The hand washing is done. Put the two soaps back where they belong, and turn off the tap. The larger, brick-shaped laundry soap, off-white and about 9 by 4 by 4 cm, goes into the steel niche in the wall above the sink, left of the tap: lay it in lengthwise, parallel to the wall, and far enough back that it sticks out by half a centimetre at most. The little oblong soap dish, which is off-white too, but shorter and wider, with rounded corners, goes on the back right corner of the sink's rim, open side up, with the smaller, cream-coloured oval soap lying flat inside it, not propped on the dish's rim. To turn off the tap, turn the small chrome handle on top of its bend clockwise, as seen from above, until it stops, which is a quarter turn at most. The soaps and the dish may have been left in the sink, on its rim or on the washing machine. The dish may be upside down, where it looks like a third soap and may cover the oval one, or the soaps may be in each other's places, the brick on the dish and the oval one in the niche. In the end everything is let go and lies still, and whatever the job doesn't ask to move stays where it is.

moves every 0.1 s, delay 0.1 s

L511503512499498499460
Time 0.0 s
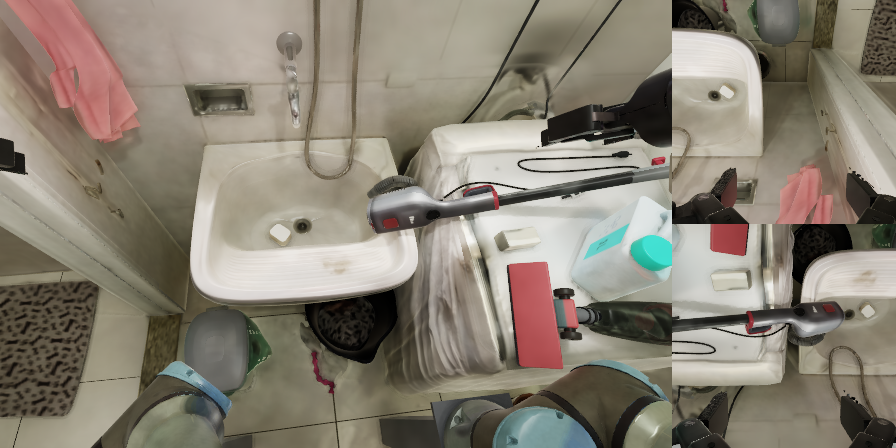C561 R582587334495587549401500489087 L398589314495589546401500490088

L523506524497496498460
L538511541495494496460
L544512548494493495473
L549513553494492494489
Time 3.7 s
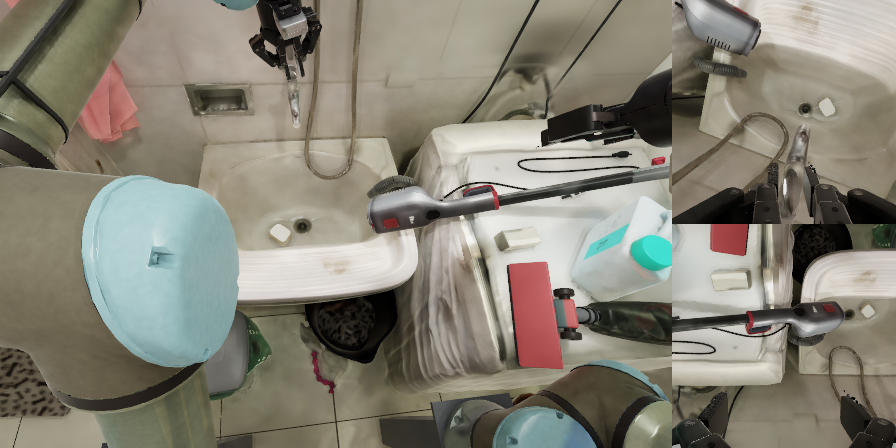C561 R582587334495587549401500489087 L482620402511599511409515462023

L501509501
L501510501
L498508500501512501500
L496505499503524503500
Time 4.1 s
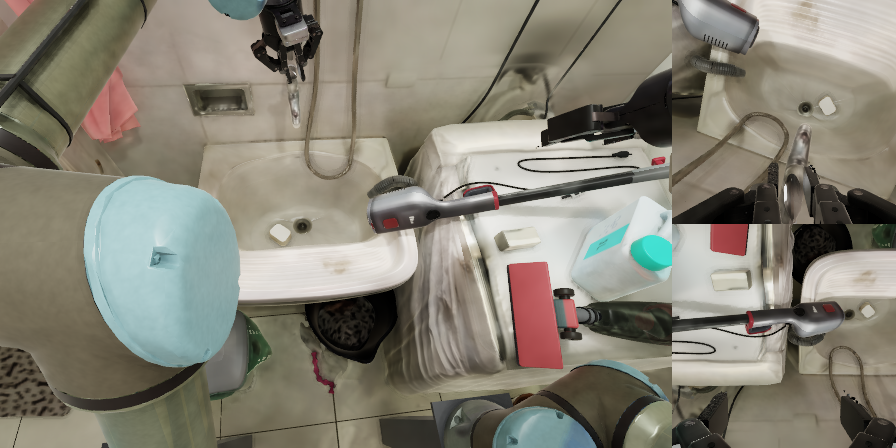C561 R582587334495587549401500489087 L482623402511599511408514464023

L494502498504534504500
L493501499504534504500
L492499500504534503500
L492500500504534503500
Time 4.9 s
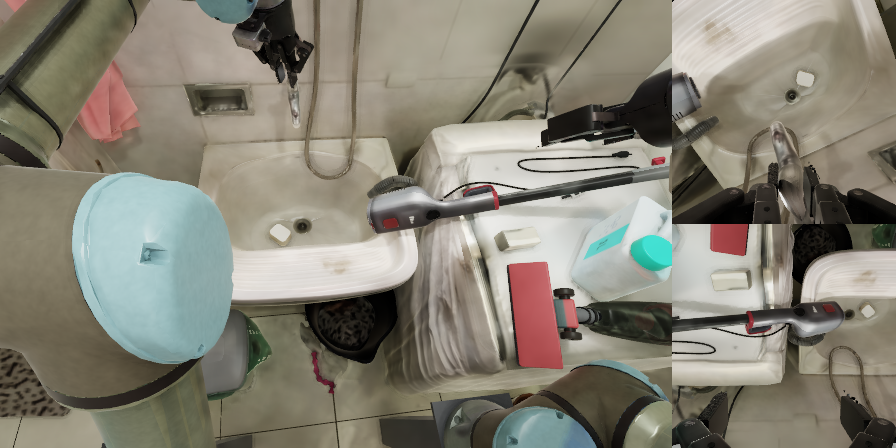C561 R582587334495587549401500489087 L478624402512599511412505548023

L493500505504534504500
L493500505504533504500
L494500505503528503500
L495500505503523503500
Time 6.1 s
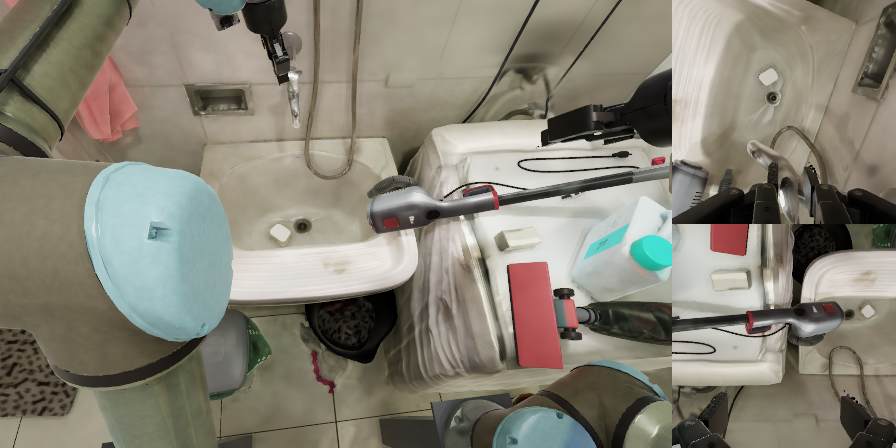C561 R582587334495587549401500489087 L475624405511599511461494592023

hold
R503511500498493497469 L499496500500496499511
R507522501497486494469 L499492499500492499511
R512539501494475490470 L497479496500493499510
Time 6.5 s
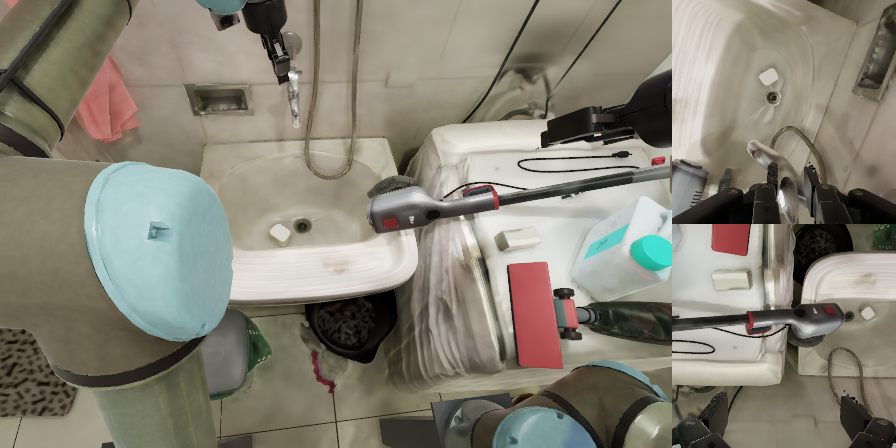C561 R583590334494588547402503481072 L475624405511599511458495591034

R514547501493470488485 L495467494501496500500
R516554501492466486500 L485473479503499501540
R516555502492465485500 L476487465506500502540
R517555502492465485500 L466504448509500504540
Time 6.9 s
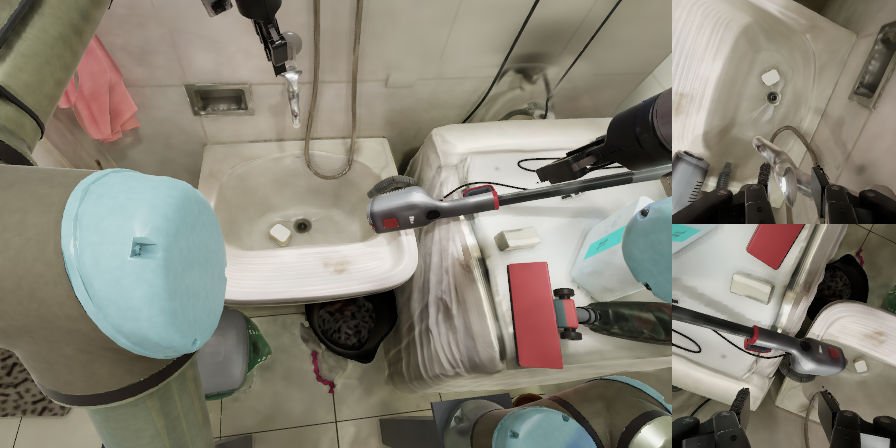C561 R588608334492593536418515444057 L470616398510599514455492589050

R517555502492465485500 L463509444510500504537
R517555501492465486500 L460513439510500505524
R517555501492465486500 L460512440510500504511
R517555501492465486500 L461513439511500505500
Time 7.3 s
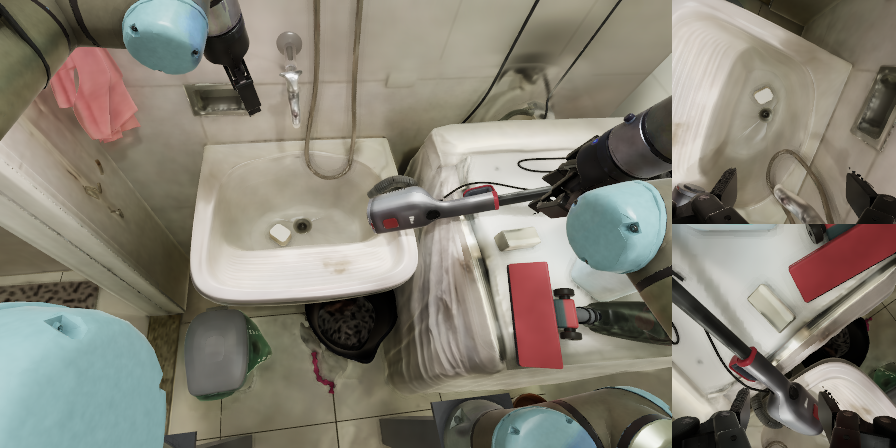C561 R594628335496597524454520413057 L457620377505597526456479587087

R517555501492465485500 L461513440511499504500
R517554501492465485500 L461513439510500504500
R517553501492466485500 L461513440510500504500
R514545501493471488500 L461514440510500505500
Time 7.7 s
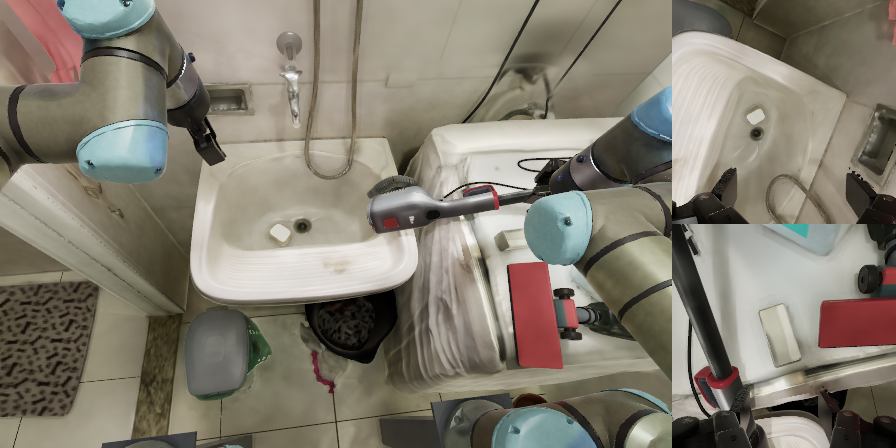C561 R600647335506599515499515401057 L443625355500593538457466584087

R512538501494476490500 L462514440511500505500
R506520501497487495500 L466512448509500504500
R503509500498495498500 L472510456508500503500
L484505476504500501500
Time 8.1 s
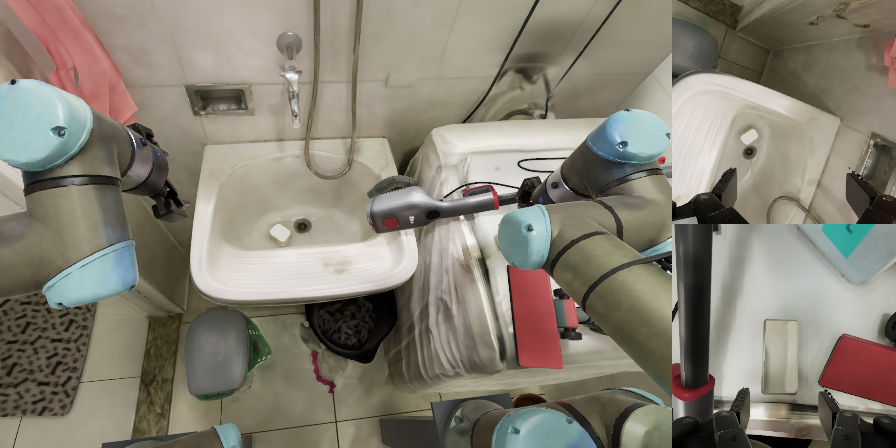C561 R603656336512599512520509402057 L431630336495588548460454579087

L493502489
hold
hold
hold
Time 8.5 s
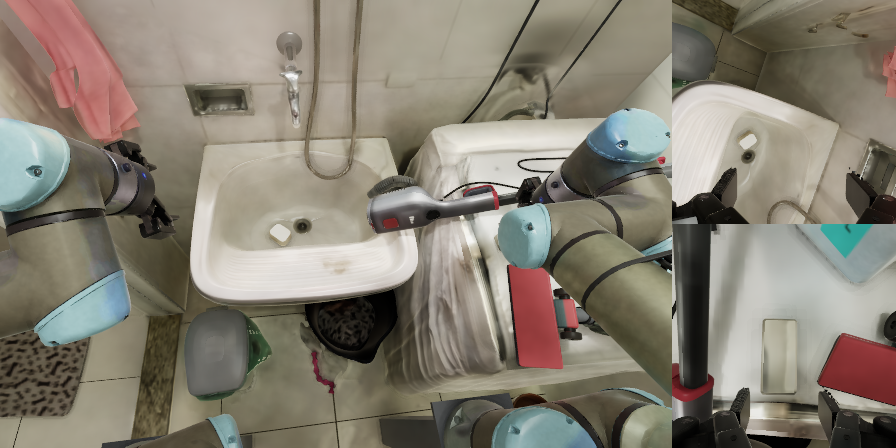C561 R603656336512599511520509402057 L429631334495587549460453578087

R500511504501500500500
R500523507502501501500
R501530507
R502527504
R502523502
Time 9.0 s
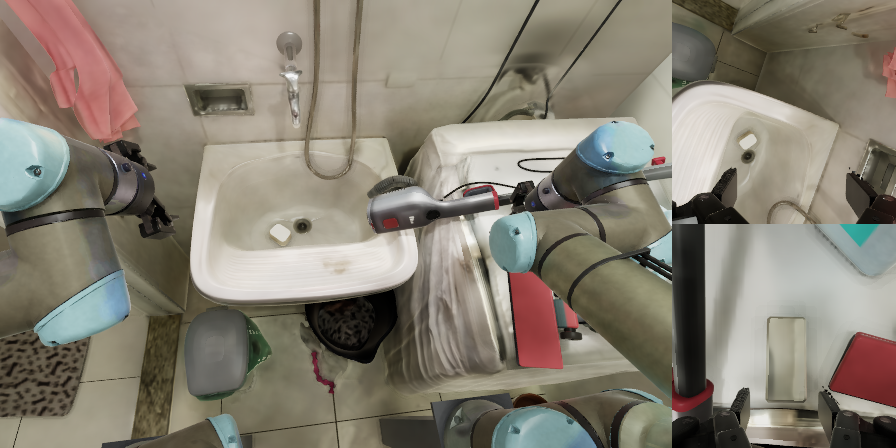C561 R603664338511599513519511402057 L429631334495587549460453578087

R502521501
R501516501
R501512501
R501506500500500500460
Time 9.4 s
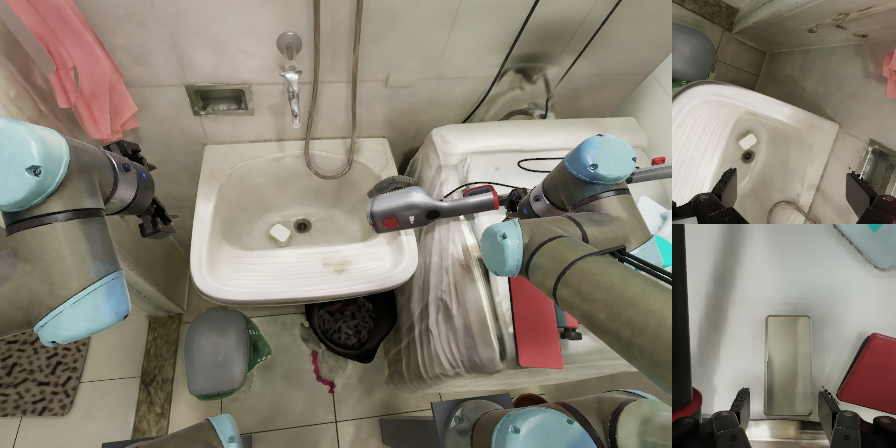C561 R603670339511599513519511402057 L429631334495587550460453578087

R501503499500500500460
R500501499500500500460
R500500499500500500460
R500500499500500500460
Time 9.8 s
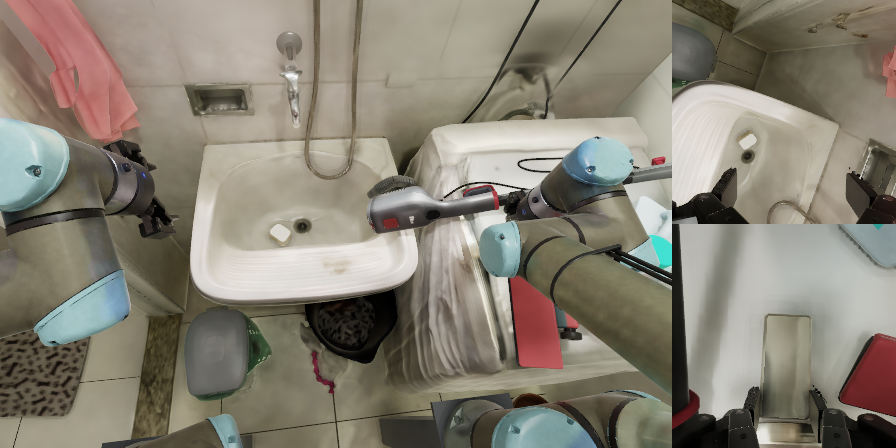C561 R604671339511599513519511402041 L429631334495587550460453578087

R500500499500500500460
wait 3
R500485499
R500471499
R482467502502500500490
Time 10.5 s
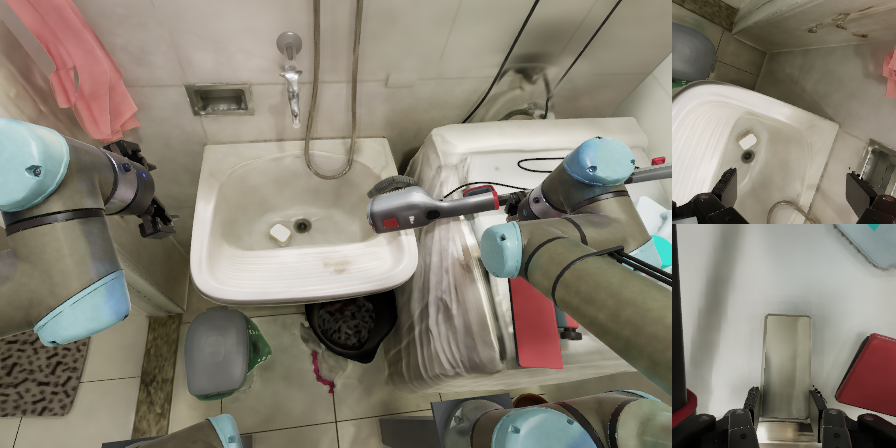C561 R604667338511599513519510402041 L429631334495587550460453578087

R463477504504500500490
R440490507507500500490
R431497507508500499490
R424502508508500499490
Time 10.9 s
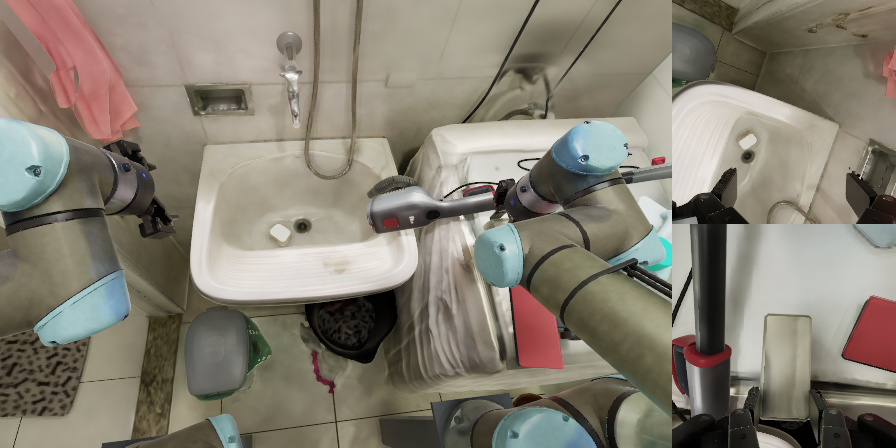C561 R586661340511597519519517403041 L429631334495587550460453578087

R424501508508500499490
R425501508508500499490
R424502508508500499490
R424502509509499500490
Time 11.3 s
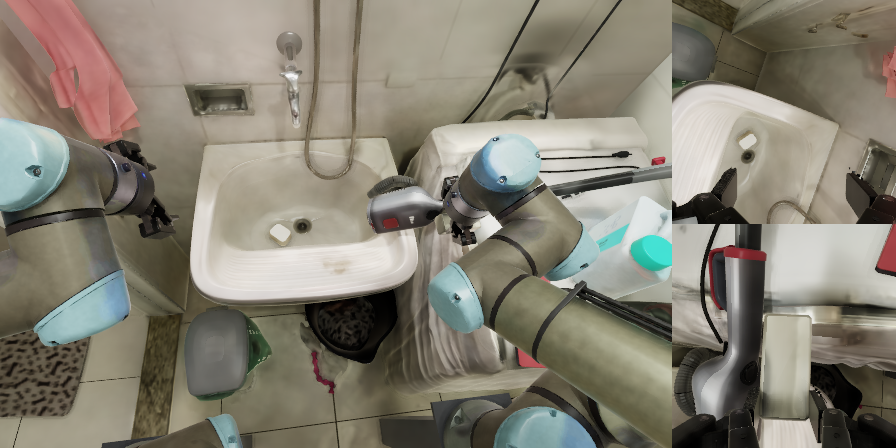C561 R559662342513595529519526405041 L429631334495587550460453578087

R424501512509499500490
R425501515511499501490
R425502518511499501490
R425502522513498502490
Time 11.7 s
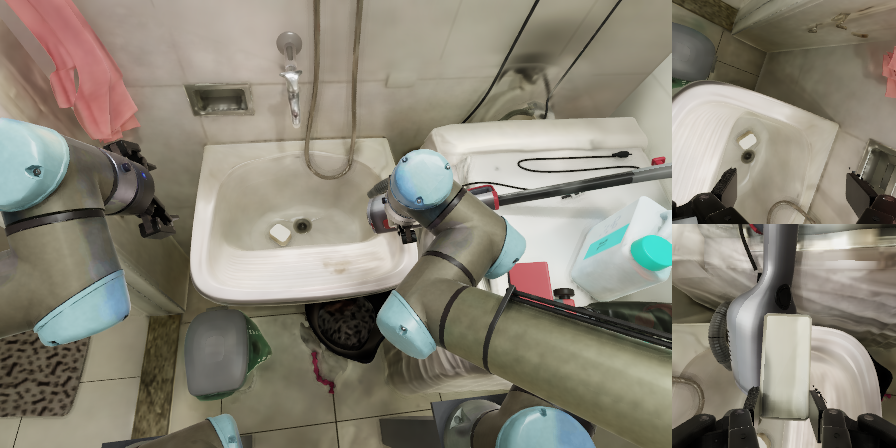C561 R532663347511591541520538410041 L429631334495587550460453578087

R426502525514497502490
R428502529516497503490
R429503532517496504490
R431502537518496505490
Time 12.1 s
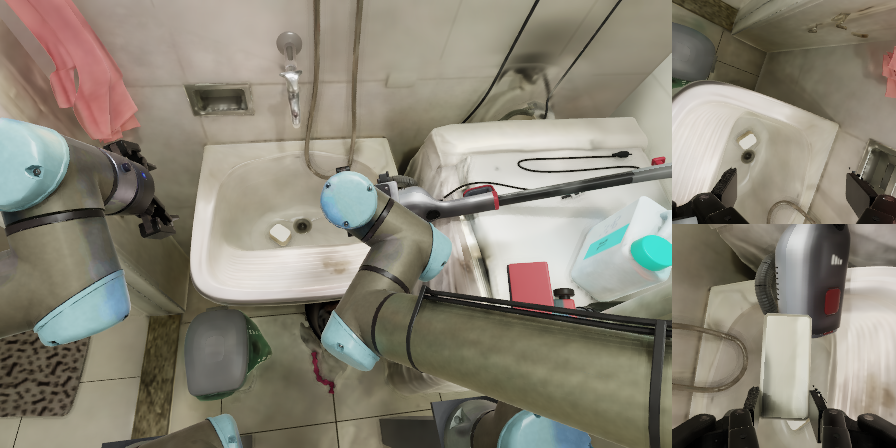C561 R506663357506582557521555419041 L429631334495587550460453578087

R432503539518495505490
R435503542519495506490
R435503544520494506490
R437503546522493507490
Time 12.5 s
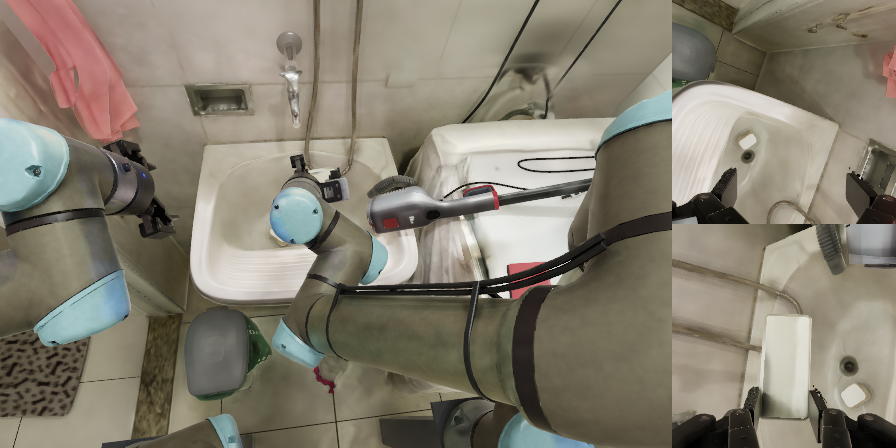C561 R482664372496566575521574436041 L429631334495587550460453578087

R437503546522493506490
R438504546521494506490
R438504546521494506490
R439504546521494507490
